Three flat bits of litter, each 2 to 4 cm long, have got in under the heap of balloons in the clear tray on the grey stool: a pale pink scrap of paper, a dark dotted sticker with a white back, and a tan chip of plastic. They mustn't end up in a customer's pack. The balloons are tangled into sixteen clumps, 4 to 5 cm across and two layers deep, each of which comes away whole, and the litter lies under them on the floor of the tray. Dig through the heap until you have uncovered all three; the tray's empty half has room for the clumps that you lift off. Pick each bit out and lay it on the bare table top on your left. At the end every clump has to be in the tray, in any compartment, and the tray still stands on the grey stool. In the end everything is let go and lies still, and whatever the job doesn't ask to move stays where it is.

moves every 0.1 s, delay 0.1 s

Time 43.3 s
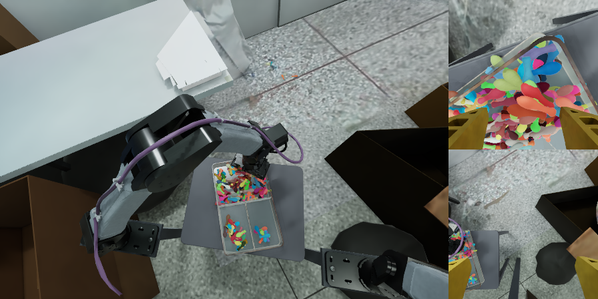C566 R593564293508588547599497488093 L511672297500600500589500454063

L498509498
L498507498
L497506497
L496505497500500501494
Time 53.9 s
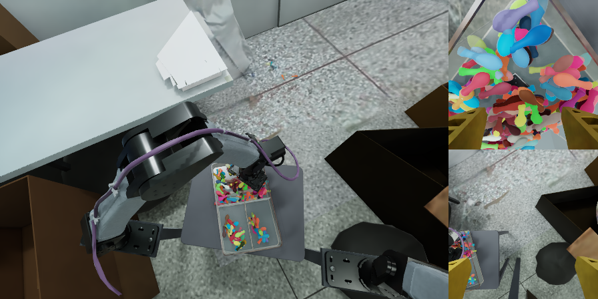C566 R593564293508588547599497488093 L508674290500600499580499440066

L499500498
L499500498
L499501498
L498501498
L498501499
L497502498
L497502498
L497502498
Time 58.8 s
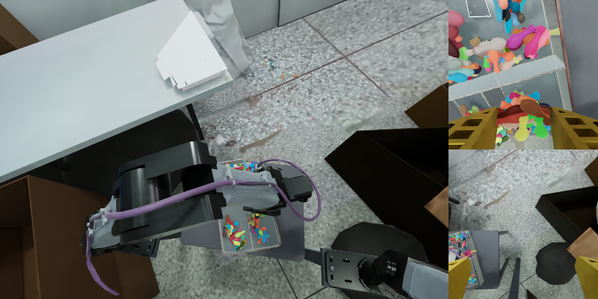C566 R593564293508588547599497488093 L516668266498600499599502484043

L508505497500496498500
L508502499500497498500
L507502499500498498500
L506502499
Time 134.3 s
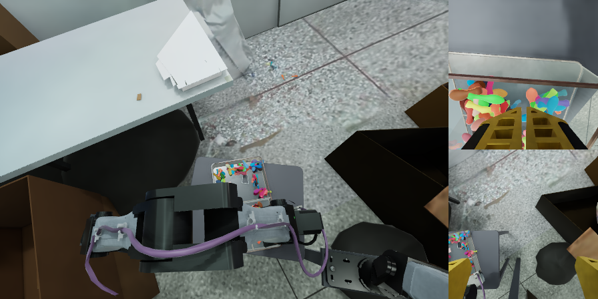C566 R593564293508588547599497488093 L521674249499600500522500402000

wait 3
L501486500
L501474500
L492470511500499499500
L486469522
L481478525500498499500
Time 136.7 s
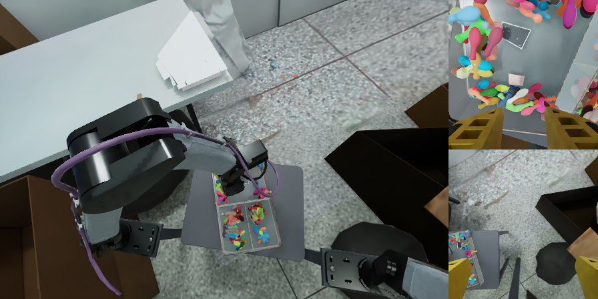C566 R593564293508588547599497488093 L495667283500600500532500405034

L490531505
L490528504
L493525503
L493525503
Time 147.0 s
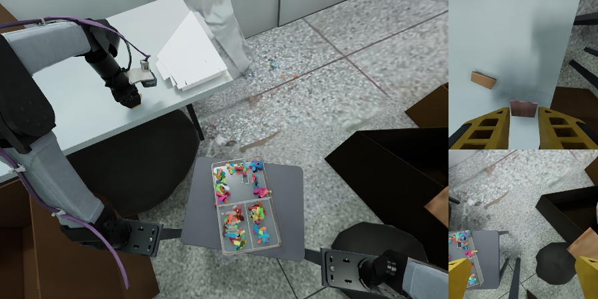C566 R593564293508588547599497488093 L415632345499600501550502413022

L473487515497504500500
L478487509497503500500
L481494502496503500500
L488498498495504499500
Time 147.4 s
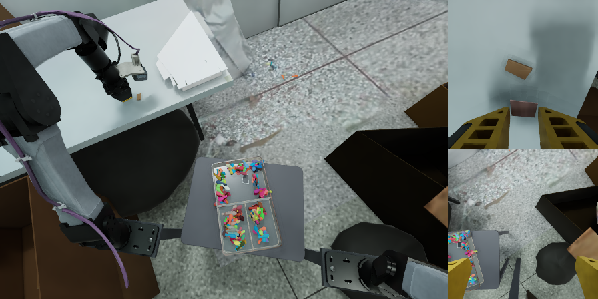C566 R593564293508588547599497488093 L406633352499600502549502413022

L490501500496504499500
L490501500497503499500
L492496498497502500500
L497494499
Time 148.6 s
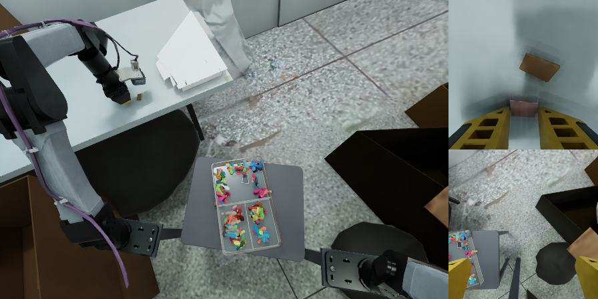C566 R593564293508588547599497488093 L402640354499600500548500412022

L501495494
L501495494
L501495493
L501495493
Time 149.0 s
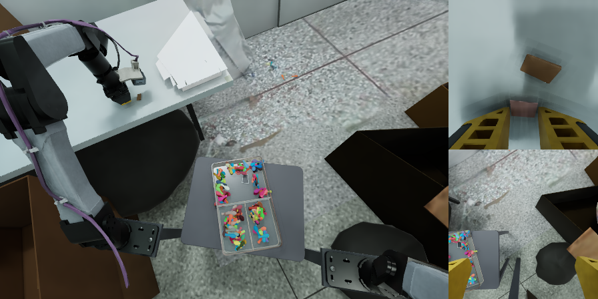C566 R593564293508588547599497488093 L402640354499600500547500412022

L501494494
L501493496
L501493497
L501493497
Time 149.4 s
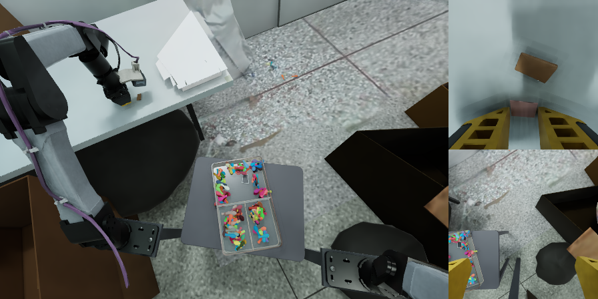C566 R593564293508588547599497488093 L402641353499600498546498411022

L501493499
L500493500
L500494501
L500494502
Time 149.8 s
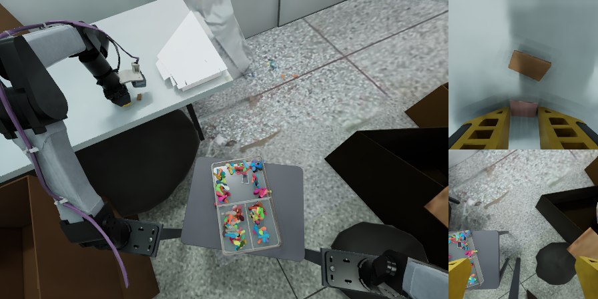C566 R593564293508588547599497488093 L402641352500600496546497411022

L500494502
L500494502
L500494502
L500497502
hold
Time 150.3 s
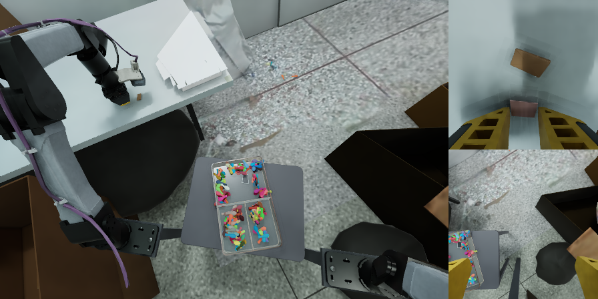C566 R593564293508588547599497488093 L402639353499600498546499411022

hold
hold
L500501501500500500516
L500501501500500500516
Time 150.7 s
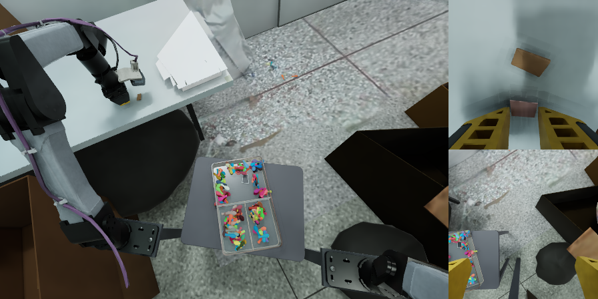C566 R593564293508588547599497488093 L402639353499600498546499411026

L500501501500500500511
hold
hold
hold
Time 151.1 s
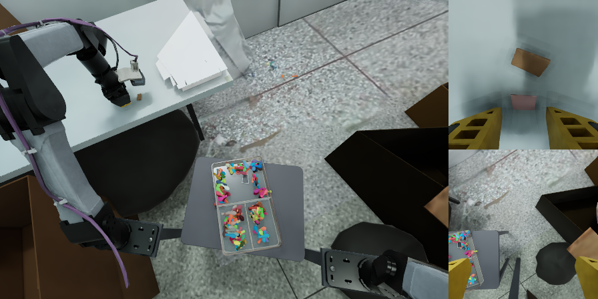C566 R593564293508588547599497488093 L402639353499600498546499411037

L502489499
L504477498
L516473492501496500500
L527471487502491500500
L535475484502489500500
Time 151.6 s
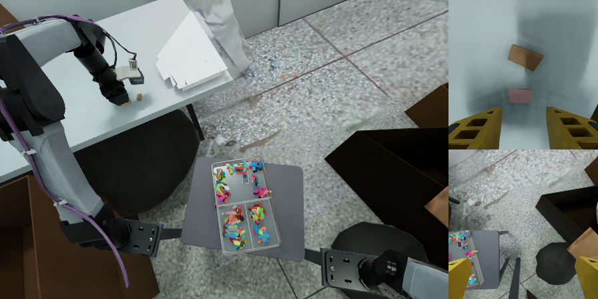C566 R593564293508588547599497488093 L404633351499600498548499412037

L541486479500487499500
L541497477499485499500
L541502475498483499500
L531501485501485499500
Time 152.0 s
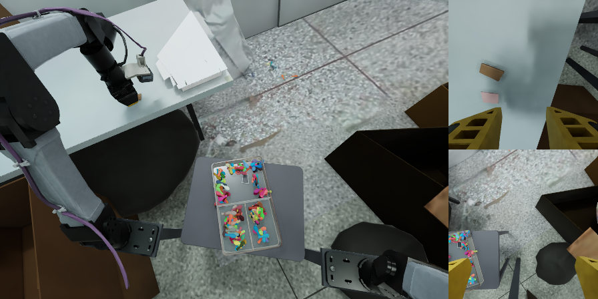C566 R593564293508588547599497488093 L417630343499600496555497416037

L532499489503485500500
L533498490504483500500
L540499486504483500500
L533499491504486499500
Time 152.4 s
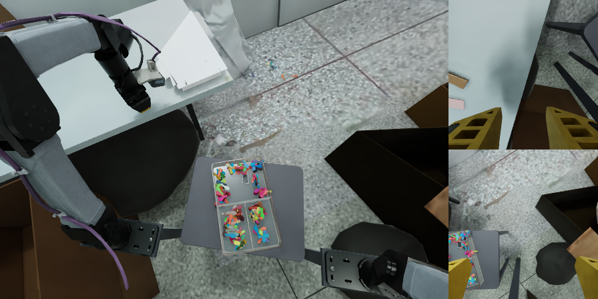C566 R593564293508588547599497488093 L428629338499600495564497423037

L532501490504485499500
L533504490504483499500
L538506485504482499500
L534504490504485499500
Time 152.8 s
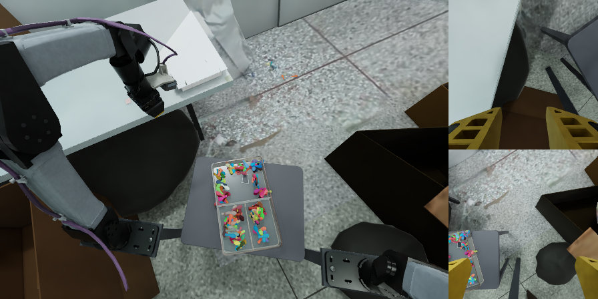C566 R593564293508588547599497488093 L438630333498600495571497430037

L534505490505484499507
L534507491505481499507
L538510486504479499500
L532508491504483498500
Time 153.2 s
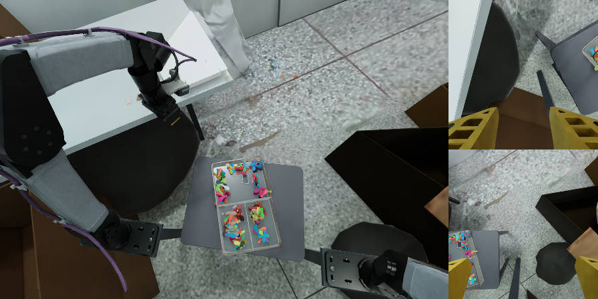C566 R593564293508588547599497488093 L449632327498600495579499438043

L532510491504482498500
L533512490505480498500
L538515487504479498500
L533513490504483498500
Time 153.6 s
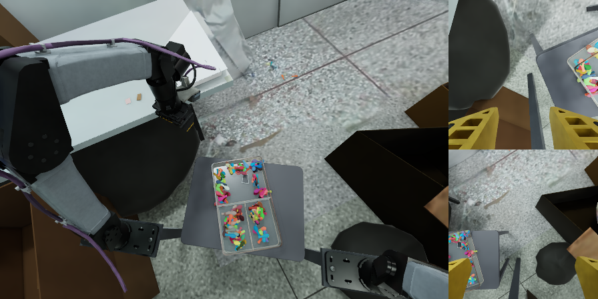C566 R593564293508588547599497488093 L458635322497600496586500449043

L533514491504482498500
L533518490503480498500
L536523486502479498500
L531522487502483498500
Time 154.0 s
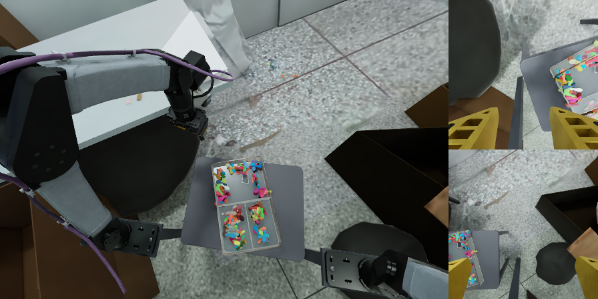C566 R593564293508588547599497488093 L468637319499600499592501461043

L531527486501482499500
L531531485499480500500
L537534482499479500500
L531530485499483500500
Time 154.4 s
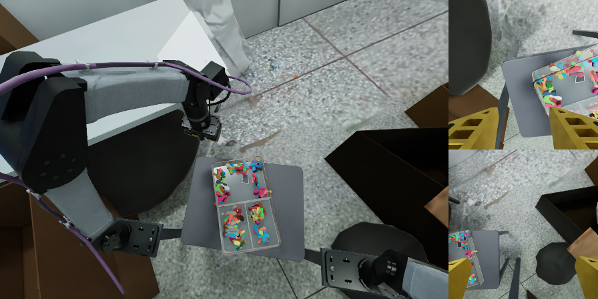C566 R593564293508588547599497488093 L478641314499600499596501473043

L532527487500482499500
L534526488501480498500
L540529486501479498500
L536525489501483498500
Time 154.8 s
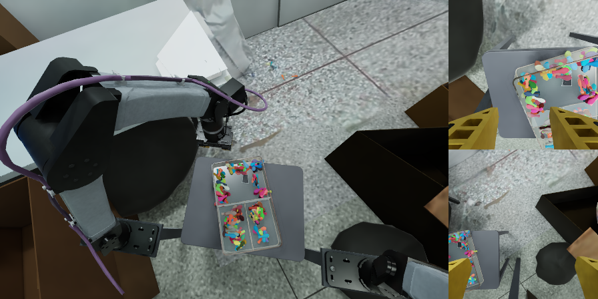C566 R593564293508588547599497488093 L486647308498600499599502486043

L537524490501482497500
L537525490501480497500
L541529487501479498500
L534527488500483498500
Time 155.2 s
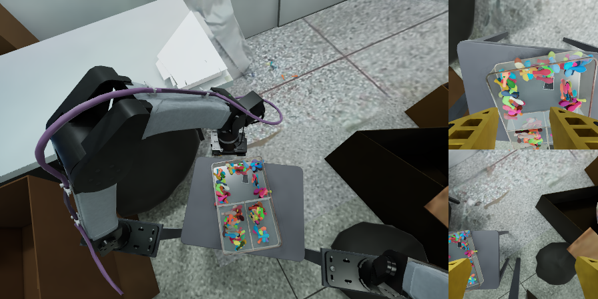C566 R593564293508588547599497488093 L496651304499600500600501500043

L526534491500486498500
L517539496500488498500
L515543498500490498500
L514541498500492498500
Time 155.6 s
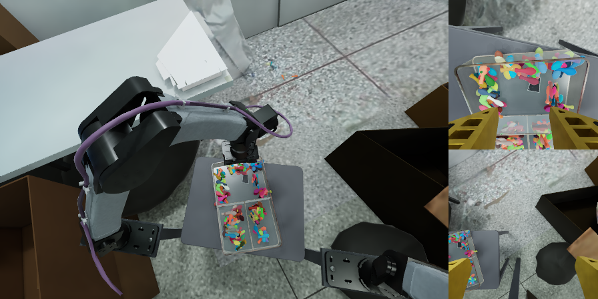C566 R593564293508588547599497488093 L501659301498600499600502509043

L514530498500494498500
L513525499500496497500
L511523501501497497500
L509525500500497498500
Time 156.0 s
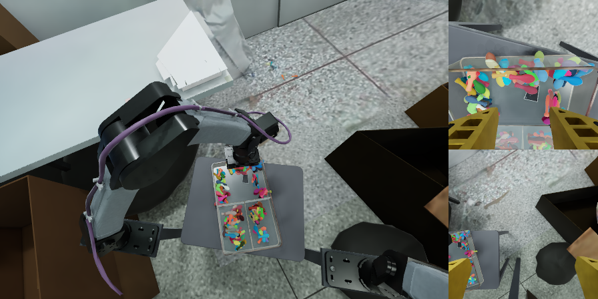C566 R593564293508588547599497488093 L503664301499600500599501511043

L506527498500497498500
L506526498499497499500
L505524498499497499500
L504525497
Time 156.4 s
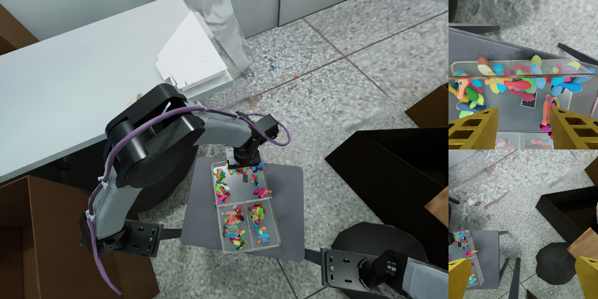C566 R593564293508588547599497488093 L503668302499600500599501511043

L504524497
L505521498500498498500
L506517498500498498500
L505516497
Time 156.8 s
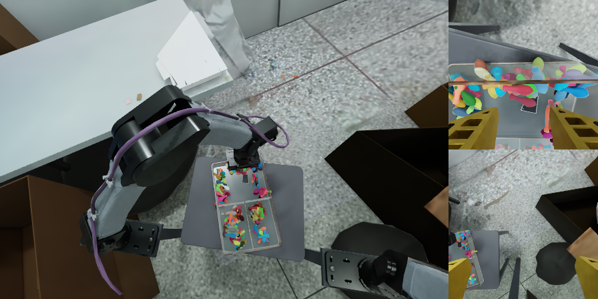C566 R593564293508588547599497488093 L504670302499600500599501511043

L503516496
L502516496
L502516495
L501514495
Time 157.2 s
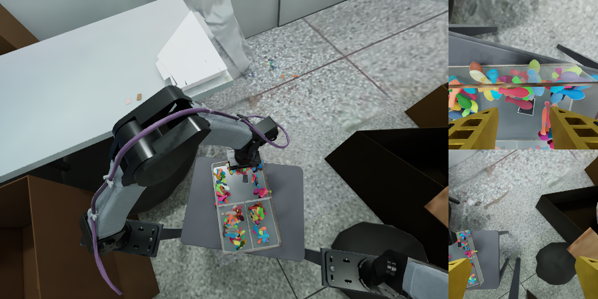C566 R593564293508588547599497488093 L504672302500600501599500512043

L501509496
L501503498
hold
hold
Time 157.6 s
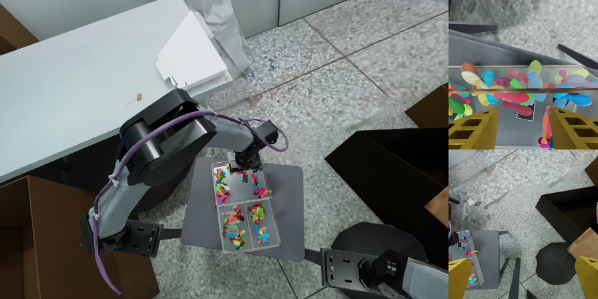C566 R593564293508588547599497488093 L505674301500600501599500513043

hold
L498500499
L498500499
L498500499
L498500499
L498500499
L498500499
L498500499
L499503500
L501505501
L501508501
L501509501
L503509503
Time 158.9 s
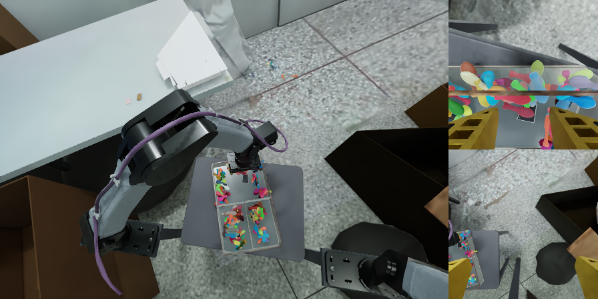C566 R593564293508588547599497488093 L503676301499600500599501513043

L505508504
L505508504
L505508504
L504507504
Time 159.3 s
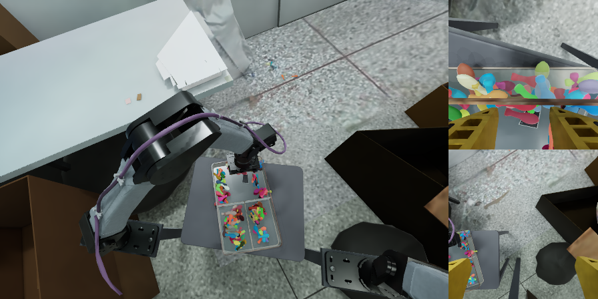C566 R593564293508588547599497488093 L504678300499600499599501513043

L503506503
L502505503501500500494
L501505503500500500494
L501504502500500500488
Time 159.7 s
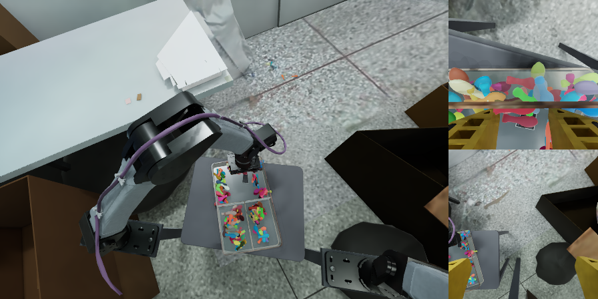C566 R593564293508588547599497488093 L505678301501600499599499513038

L500504502500500501488
L498504502500500501488
L496504501500500502488
L496503501501501502488
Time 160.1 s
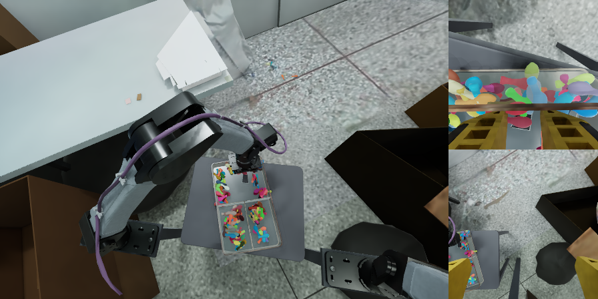C566 R593564293508588547599497488093 L505678301501600499599499513022

L498503501500501501488
L499503501501500501490
L500503501501500500491
L501504502501500499493
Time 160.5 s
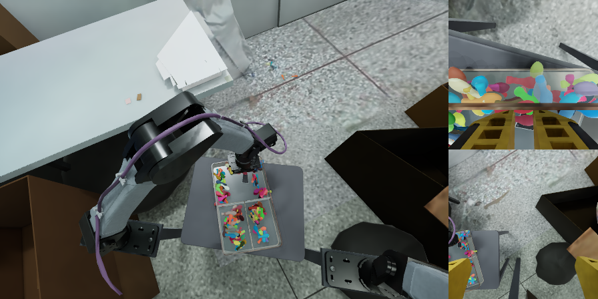C566 R593564293508588547599497488093 L504678301499600499599501513009

L502504502501500499494
L504504502501500498495
L506502503501500497500
L506501503501500497500
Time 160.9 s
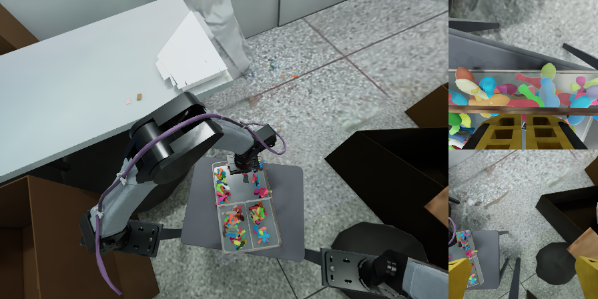C566 R593564293508588547599497488093 L503679300498600499599503513000

L505501502
L502485501500501498504
L501470500
L501451498
L504432497
L507422488
L510420477
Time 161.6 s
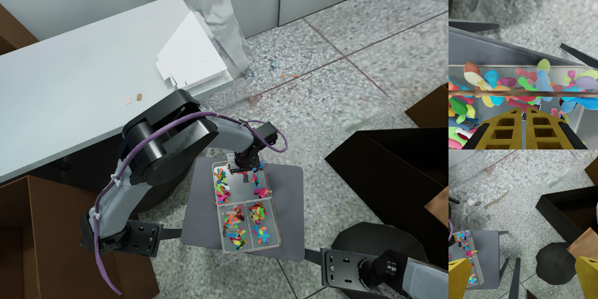C566 R593564293508588547599497488093 L505670301500600501599500513000

L510445463499507500500
L508469453498511502500
L505485454498513503500
L502488453498515503500
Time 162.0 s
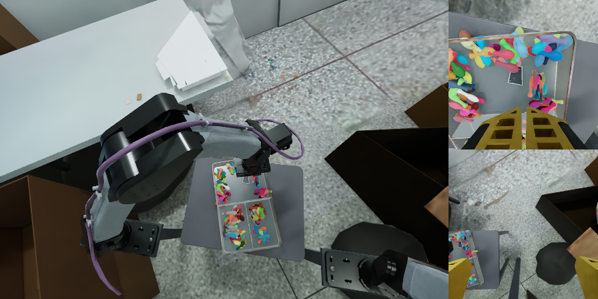C566 R593564293508588547599497488093 L510662290501600501600499502000

L504486455499518501500
L504485462500516500500
L507482462500519499500
L511480462500520498500
